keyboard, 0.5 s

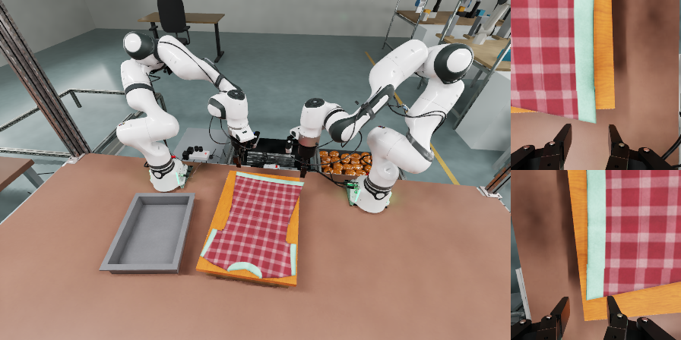R -75 764 874, 0 100 -1, -23 -1 -97, 45. L 223 767 806, 0 100 -1, 22 1 98, 44. Camera 937, 0 68 73, 100 0 0

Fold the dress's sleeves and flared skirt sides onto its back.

R> s1 L> w1
